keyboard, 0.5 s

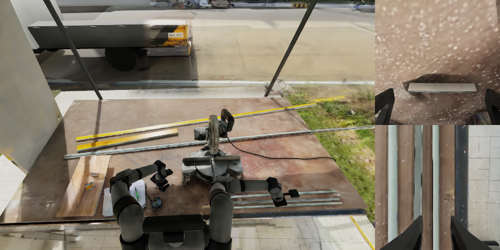R 562 1076 345, 48 88 1, 3 0 -100, 26. L -211 1162 475, -12 99 -12, 74 0 -67, 88. Camera 1187, -1 73 68, 100 1 0

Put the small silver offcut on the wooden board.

L> a1 f6 s2
